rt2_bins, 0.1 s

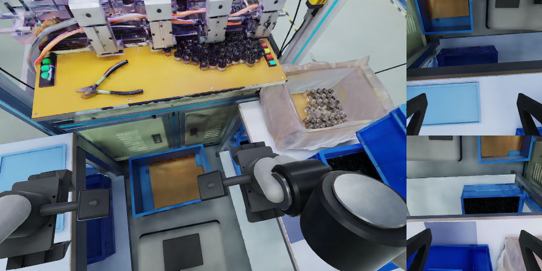R 304 -176 254, 0 -1 -100, 100 2 0, 89. L 303 181 246, -1 0 -100, -100 -1 1, 89. Camera 268 -40 652, 37 -14 -92, -16 -98 9

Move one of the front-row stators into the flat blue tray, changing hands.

0 132 129 128 130 128 124 116 128 128 128 128 128 128 2
